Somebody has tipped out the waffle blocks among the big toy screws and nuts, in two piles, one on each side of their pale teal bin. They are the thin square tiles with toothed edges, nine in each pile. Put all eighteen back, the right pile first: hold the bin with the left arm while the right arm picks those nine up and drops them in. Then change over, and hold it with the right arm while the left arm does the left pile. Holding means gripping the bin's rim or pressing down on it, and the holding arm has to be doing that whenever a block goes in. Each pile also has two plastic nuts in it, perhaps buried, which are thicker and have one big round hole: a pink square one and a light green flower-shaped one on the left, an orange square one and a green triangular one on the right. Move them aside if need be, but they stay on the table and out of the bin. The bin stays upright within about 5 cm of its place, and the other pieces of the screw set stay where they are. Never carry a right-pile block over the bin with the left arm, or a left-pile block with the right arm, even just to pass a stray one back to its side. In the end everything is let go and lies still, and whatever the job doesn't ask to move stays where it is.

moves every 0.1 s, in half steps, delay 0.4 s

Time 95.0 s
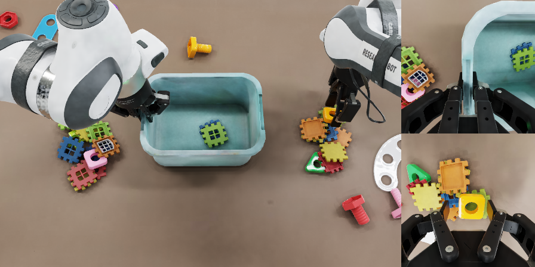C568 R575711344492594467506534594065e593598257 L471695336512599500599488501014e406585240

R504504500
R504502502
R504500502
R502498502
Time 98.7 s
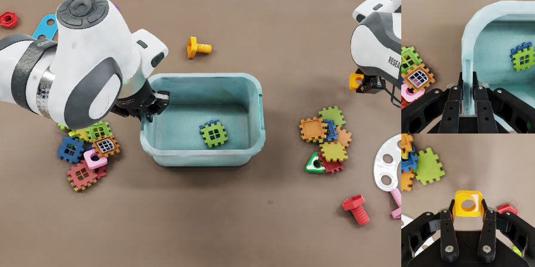C568 R593706363500600498511502599043e595595252 L471695336512599500599488501014e406585240

R507488484
R505492486
R501496492
hold
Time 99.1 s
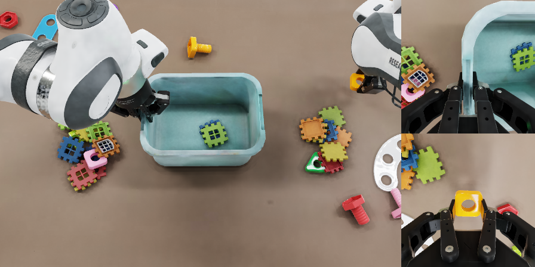C568 R593705363501600498510502599043e595595252 L471695336512599500599488501014e406585240

R498504502
R498504504
R498504506
R498502506
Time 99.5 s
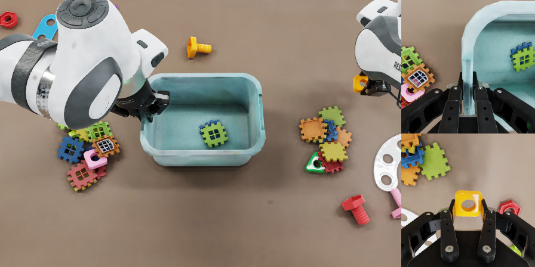C568 R594704360501600499509501600043e595593250 L471695336512599500599488501014e406585240

R498502506
R498502506
R500502506
R500502506
R500502506
R500502506
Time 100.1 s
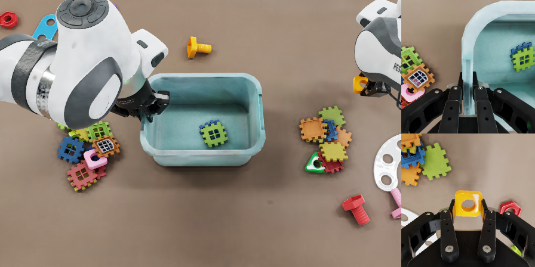C568 R594704360501600499509501600043e595593249 L471695336512599500599488501014e406585240

R498502506
R498502506
R498502506
R498502506
R500502504
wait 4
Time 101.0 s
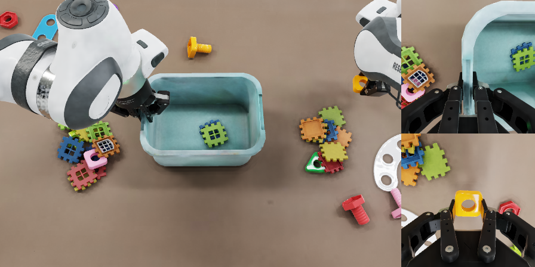C568 R594704361501600499509501600043e595593250 L471695336512599500599488501014e406585240

hold
R500516498
R500534498
R500552498
R500564498
R500560496
R500552494
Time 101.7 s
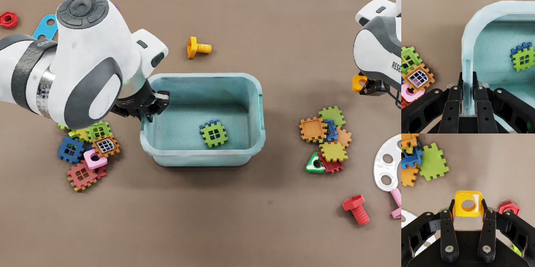C568 R594705361501600499509501600043e595594251 L471695336512599500599488501014e406585240

R499536492
R499522492
R499510490
R499508490
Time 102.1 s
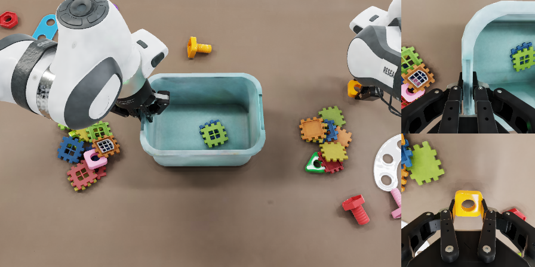C568 R594713362501600499509501600043e595596254 L471695336512599500599488501014e406585240

R499508490502500498516
R499508490502500498516
R499508490502500500516
R499506490502500500509
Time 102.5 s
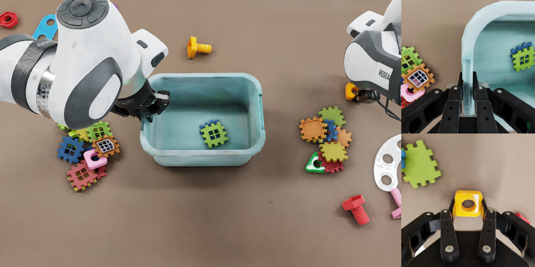C568 R594716362501600498509502600043e595597255 L471695336512599500599488501014e406585240

R499502492
R500496494
R499496492
R499496492
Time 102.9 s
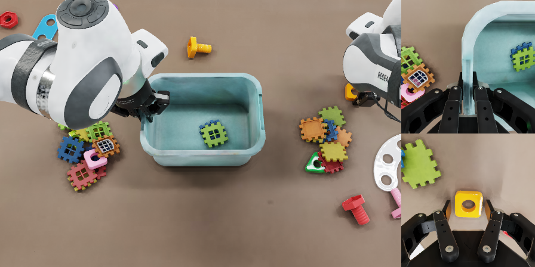C568 R594717362502600499508501600059e595597255 L471695336512599500599488501014e406585240

R499496492
R499496492
R499496492
R499478492
R500460494
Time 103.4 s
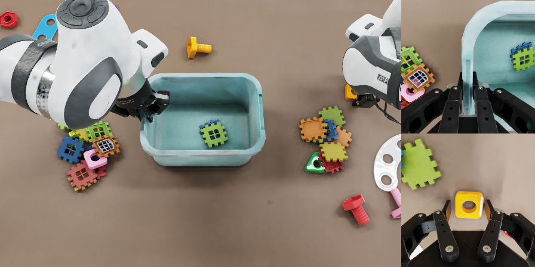C568 R594717362502600500508500600059e595597255 L471695336512599500599488501014e406585240

R500444494500502500519
R498432492498502500519
R497430488498514502518
R495430486498526504505
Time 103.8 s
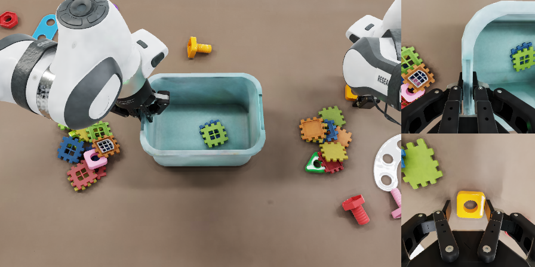C568 R594717361502600500508500600059e595596254 L471695336512599500599488501014e406585240

R493432482497538508500
R493436476497544510500
R490440473497546512500
R488442469497548514500
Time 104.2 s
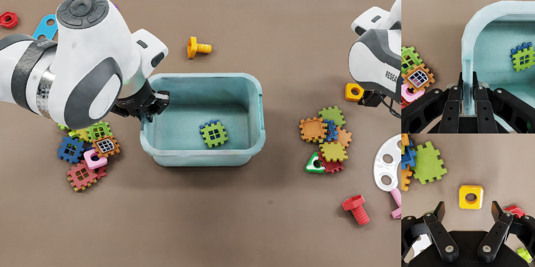C568 R594709361502600501512499599078e595594251 L471695336512599500599488501014e406585240

R486444463497548516500
R483444457495548516500
R481446453495550516500
R479448451495550516500
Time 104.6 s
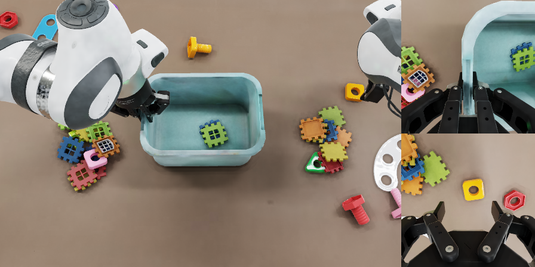C568 R594700358501600501532499595078e595591246 L471695336512599500599488501014e406585240

R477452449495548516500
R477456445495548516500
R474460443493548516500
R474462441493548516500
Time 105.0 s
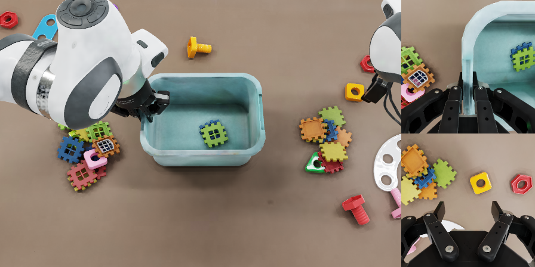C568 R593694353496600500555502584078e596587240 L471695336512599500599488501014e406585240

R472462442493548516500
R472462444493548516500
R472462444493548516500
R472460444493548516500
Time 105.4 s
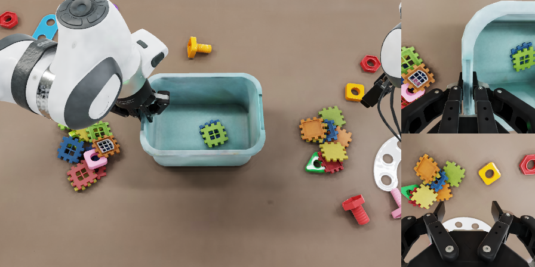C568 R591689346492600500573506568078e596584232 L471695336512599500599488501014e406585240

R472460444493548516500
R472460442493548516500
R473460446493544516500
R473462452493540516500
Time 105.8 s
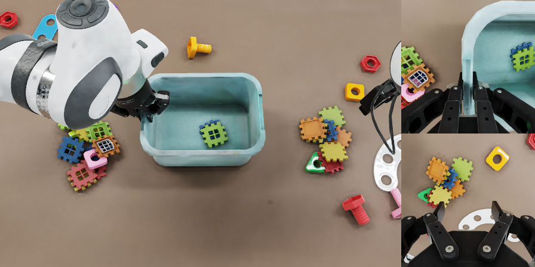C568 R589686338488599500587511548078e596582224 L471695336512599500599488501014e406585240

R475464459493534516500
R480470473495522514500
R481474479497518512500
R483476483497518512500
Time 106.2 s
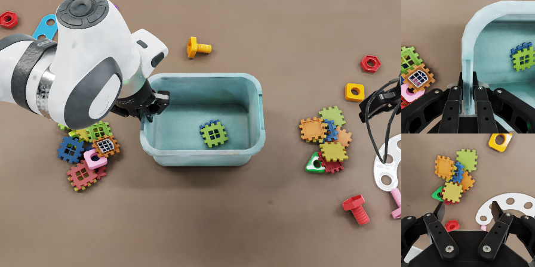C568 R587683330484599500596515525078e596580216 L471695336512599500599488501014e406585240

R481474483497518512500
R481472483497518512500
R481470483497518514500
R481470483497516512500
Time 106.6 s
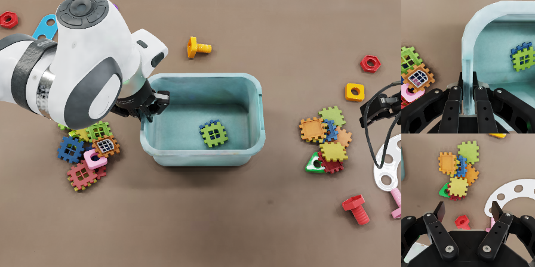C568 R586681326482598500598518513078e596580211 L471695336512599500599488501014e406585240

R483472489499510512500
R486476493499506510500
R486478497499504510500
R486478499499504510500
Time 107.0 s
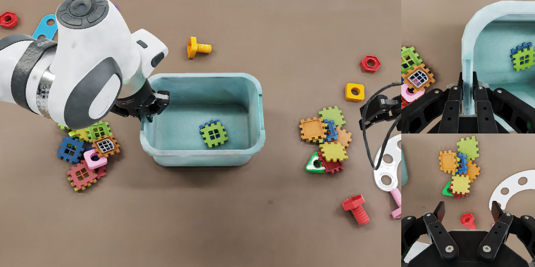C568 R585680323481598500598519504078e596579209 L471695336512599500599488501014e406585240

R486478501501502510500
R486478503501502510500
R492480502501500508500
R496484502
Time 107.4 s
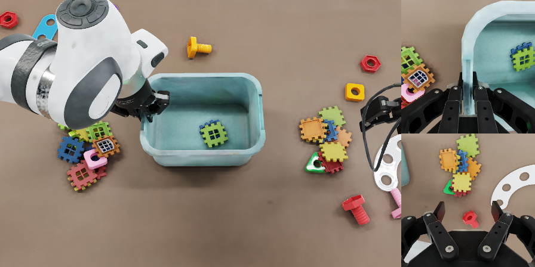C568 R585680322480598500598520501078e596579207 L471695336512599500599488501014e406585240

R500488504
R500494506
R500498506
R500502506
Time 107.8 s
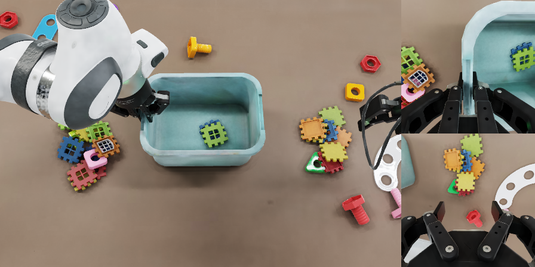C568 R583678321477597500597523500078e596579206 L471695336512599500599488501014e406585240

R500504504
R500504504
R500504504
R500504504
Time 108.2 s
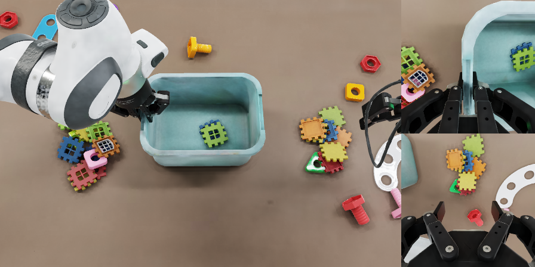C568 R583676321476597500597524500078e596579205 L471695336512599500599488501014e406585240

R500504504
R500504504
R500504504
R500504504
R500504504
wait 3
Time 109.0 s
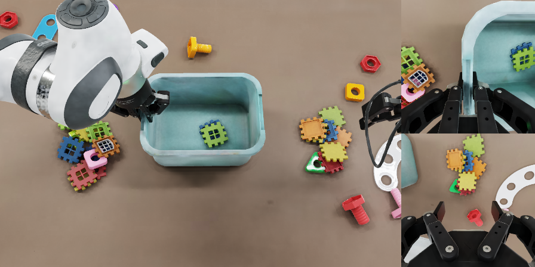C568 R583677322476597500597524501078e596579206 L471695336512599500599488501014e406585240

hold
hold
R490522501496500492500
R478546501489500487500
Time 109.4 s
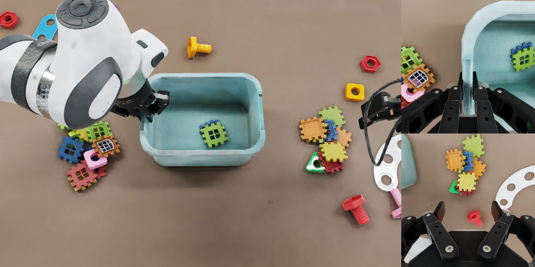C568 R583677322476597500597524501078e596579207 L471695336512599500599488501014e406585240

R468568502485498479500
R464582504480500473500
R462586508480500469500
R465586512482500469500
R473584512482500469500
R479582509484500469500
R489558509488500475500
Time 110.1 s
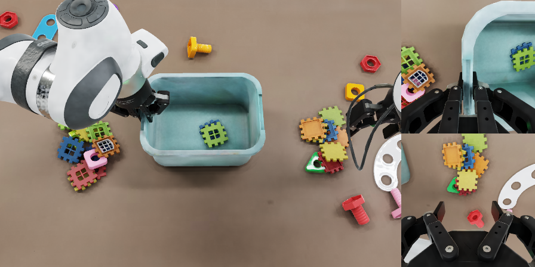C568 R579685321482598492598518501078e595580213 L471695336512599500599488501014e406585240

R492550504495500482500
R498542502499502488500
R502538498503502490500
R502534500505502490500
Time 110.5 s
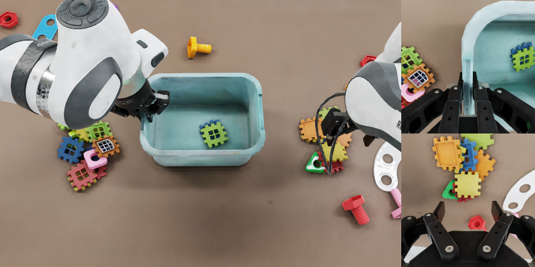C568 R575698321494598481600507501078e593582225 L471695336512599500599488501014e406585240

R502532498505502490500
R502530496505502490500
R502530494505502490500
R502526494507500490500
